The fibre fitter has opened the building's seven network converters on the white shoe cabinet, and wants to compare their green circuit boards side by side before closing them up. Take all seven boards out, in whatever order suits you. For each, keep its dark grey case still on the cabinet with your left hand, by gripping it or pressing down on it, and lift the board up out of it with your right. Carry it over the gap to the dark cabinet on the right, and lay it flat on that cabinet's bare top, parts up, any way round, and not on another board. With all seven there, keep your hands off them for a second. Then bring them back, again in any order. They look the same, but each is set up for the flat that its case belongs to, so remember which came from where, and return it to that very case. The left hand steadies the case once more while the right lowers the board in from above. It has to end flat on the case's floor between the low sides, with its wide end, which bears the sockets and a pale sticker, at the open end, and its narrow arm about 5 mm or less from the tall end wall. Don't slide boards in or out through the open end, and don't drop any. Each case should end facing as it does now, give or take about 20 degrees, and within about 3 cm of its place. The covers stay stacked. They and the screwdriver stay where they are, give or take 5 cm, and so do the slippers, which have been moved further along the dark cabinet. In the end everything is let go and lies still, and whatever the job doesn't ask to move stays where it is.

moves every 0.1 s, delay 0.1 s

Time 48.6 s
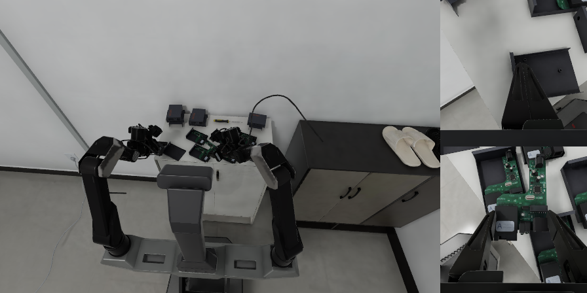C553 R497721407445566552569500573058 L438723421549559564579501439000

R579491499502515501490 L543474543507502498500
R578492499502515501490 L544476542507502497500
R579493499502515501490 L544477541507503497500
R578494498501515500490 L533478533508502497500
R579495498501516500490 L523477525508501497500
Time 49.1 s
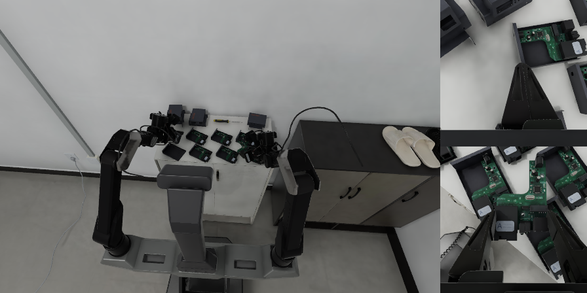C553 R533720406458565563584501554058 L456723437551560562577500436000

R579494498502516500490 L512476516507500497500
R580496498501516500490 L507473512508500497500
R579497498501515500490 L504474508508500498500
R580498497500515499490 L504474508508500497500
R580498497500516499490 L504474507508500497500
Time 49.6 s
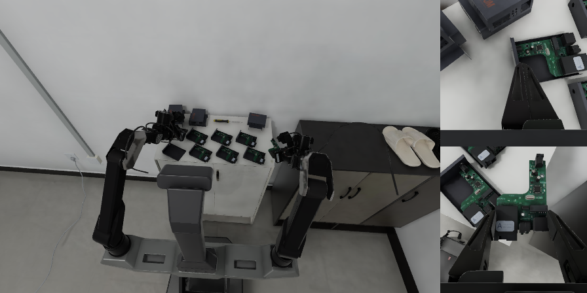C553 R570718405474565572594500533058 L460724440551561561577500436000

R580499497501516500490 L504474507508500497500
R580501497500516500490 L503480505506500498500
R580502497500516500490 L502488504504500499500
R579502497500515500490 L501495502
R579503496500515500490 L500498501
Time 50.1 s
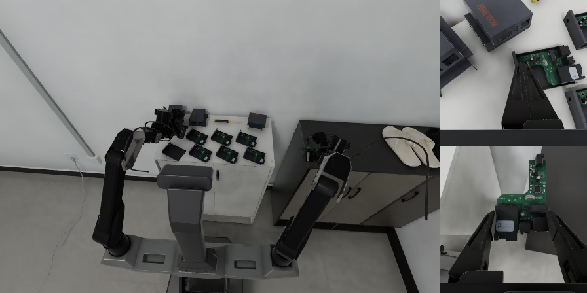C553 R607717404493564577600499509058 L461718442552556564577502436000

R579504496500514500490
R579506495500514500490
R578507495499514501490
R576508495499513501490
R565509496500511501490
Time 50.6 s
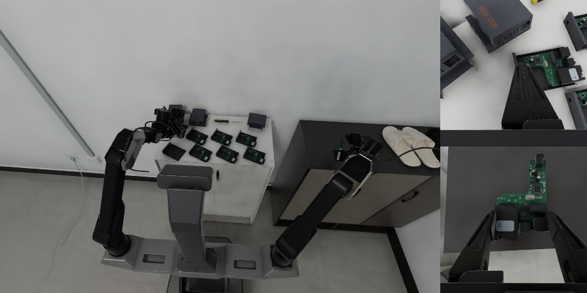C553 R644717403511564576599499487058 L461718442552555565577502436000

R554511496500509501490
R536516499499506501490
R524519501500503500490
R512529503
R507535506
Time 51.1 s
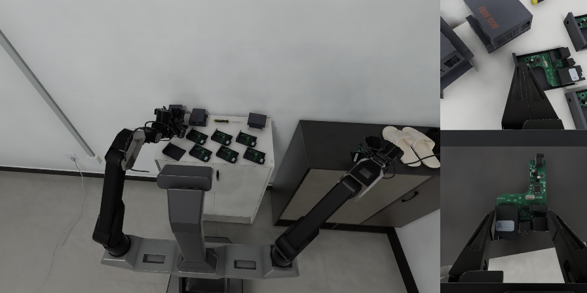C553 R663722403519563575597499476058 L461718442552555565577502436000

R502530504
R500523501
R500511501
R500502501
hold
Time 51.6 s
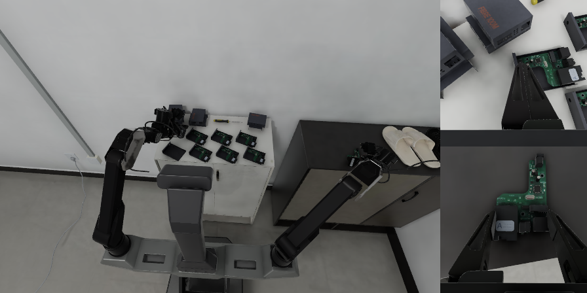C553 R664733404518564574597500476058 L461718442552555565577502436000

hold
R501498501
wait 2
R500499501500501500514 L500506500499500500500
R500500501500501500512 L500513501498500501500
R500492501501500499508 L499522501496500501500
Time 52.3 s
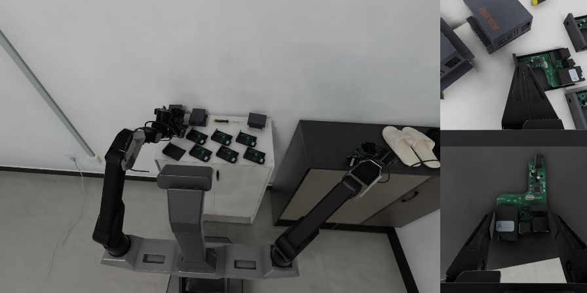C553 R665733404519564574597500475064 L461718442552555565577502436000

R500485500501500498500 L498531501495500502500
R498475495500500499500 L499529501495500502500
R496469491499500501500 L499522500496500501500
R489473495500499500500 L498516500
R484481500501497499500 L498512500498500501500
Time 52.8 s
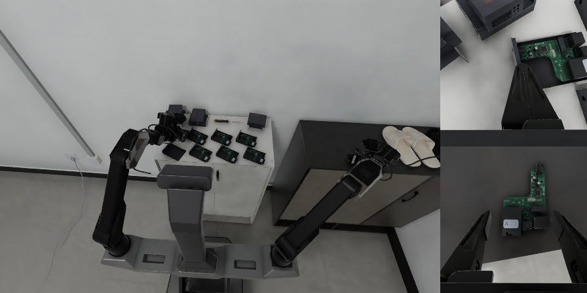C553 R663725403518565574597500476068 L461728443551560562577500436000

R464487505501494500500 L498507500
R449488510501491500500 L498505500
R434489513501487500500 L499506499
R428486514502486499500 L498506499
R424489514502485500500 L498506499
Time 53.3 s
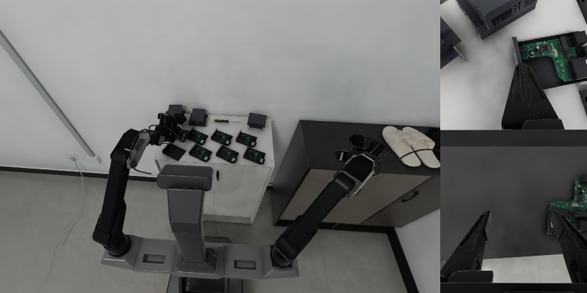C553 R642721406508564576599501489068 L461729443551560562577500436000

R424491514502484500500 L498505499
R424492513502484500500 L498505500
R424494513502484500500 L498505500
R424495513501484500500 L499504499
R424497513501484500500 L500503499
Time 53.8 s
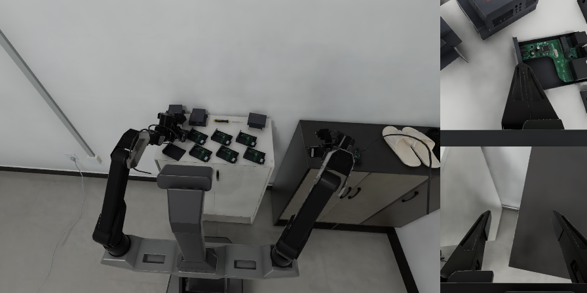C553 R606719412487562577599501515068 L461729443551560562577500436000

R424497513502484501500 L500503499
R424499512501484501500 L500503499
R424499512501484500500 L500503499
R423499512501484500500 L500503499
R423500512501484501500 L500503499
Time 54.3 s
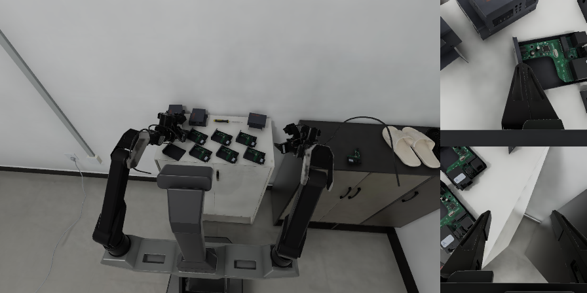C553 R574718418469560573592502538068 L461729443551560562577500436000

R424501513501484501500 L500503499
R424502513501484501500 L500503499
R424504512500483501500 L500502499
R424505512500484500500 L499502499
R424506512500484500500 L500502499
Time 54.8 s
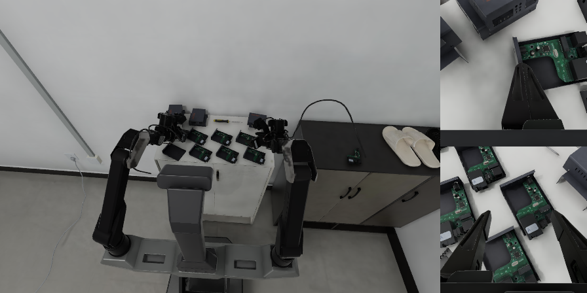C553 R534716425448557563577501564068 L461729443551560562577500436000

R423507512500484501500 L500502499
R425508512500485500500 L500502499
R426511511500485500500 L500502499
R427512511499485500500 L500502499
R439514509499489500500 L500502499
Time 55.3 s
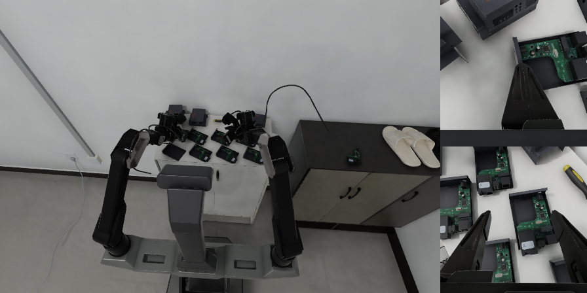C553 R498715431433555549559499581068 L461729443551560562577500436000

R449515508499491500500
R467519505499494499500 L499502499
R479522505499497499500 L499502499
R489525502
R494524502
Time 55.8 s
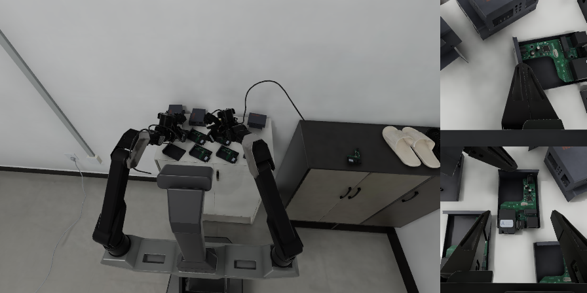C553 R480720433427555541549499587068 L461729443551560562577500436000

R497515502
R499508500
R500504500
hold
hold
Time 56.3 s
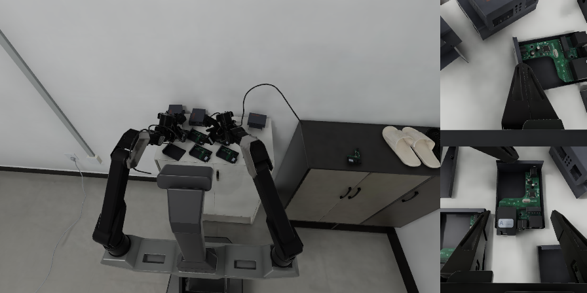C553 R479725434428556540549500587068 L461729443551560562577500436000

R498508501
R496516501
R495522500
R495524500
R497515500
R499508499
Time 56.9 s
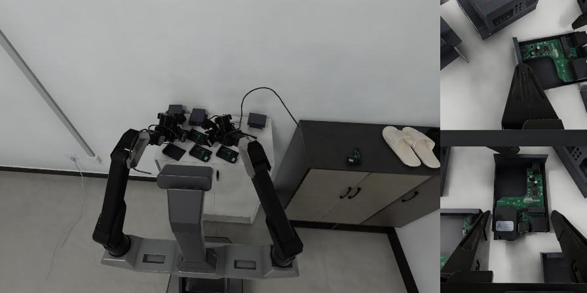C553 R477731435428555541549499587068 L461729443551560562577500436000

R500503500
hold
hold
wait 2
R501500500500500500476
R500500500500500500476
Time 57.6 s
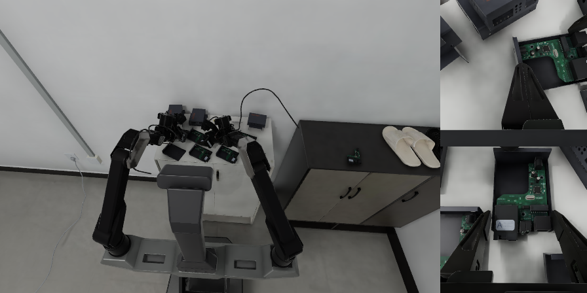C553 R477732435428556541549500587063 L461729443551560562577500436000

R500500500500500500486
R500500500500500500487
R500500500500500500487
R503496499
R505492499501500501490
R506481498
R507471498500500500490
R509468498
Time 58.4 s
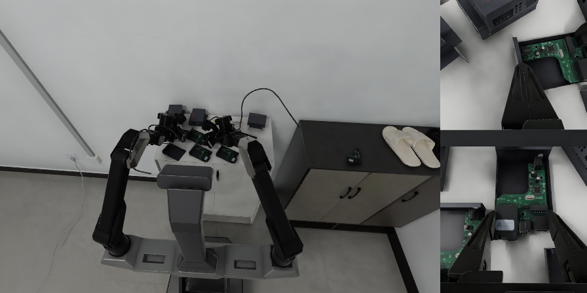C553 R478731433428557540549501587058 L461729443551560562577500436000

R511471498502501501490
R525479494502505500490 L502496502500500499500
R538483490501507500490 L503491504501500499500
R556482489501511500490 L503477504504500498500
R569478491502514501490 L503464505508500497500
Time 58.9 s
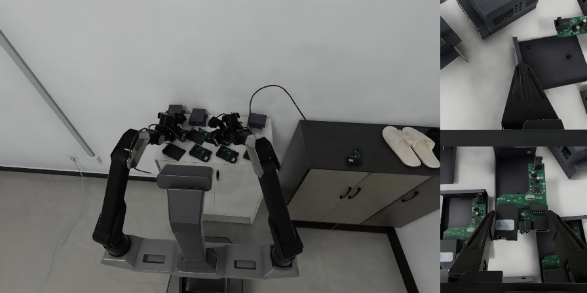C553 R489723430431557544554501584058 L461729443551560561577500436000

R576479493502516501490 L503457504509500496500
R578482494502517501490 L505452504511501496500
R578486496502518500490 L508455495510500496500
R579489497502518500490 L511464484508500496500
R578491498502518500490 L515470470507500495500
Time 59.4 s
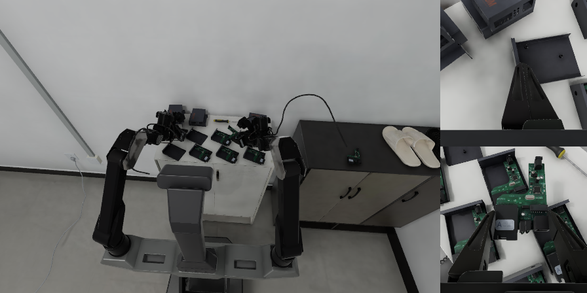C553 R524718427445557561575501566058 L460724439549560563578501438000

R579494498501518500490 L516471463507499495500
R579495498501518500490 L517472460508500495500
R579496499501518500490 L517473462508500495500
R579496499501518500490 L513476474507500495500
R579497498501518500490 L512475484507501495500
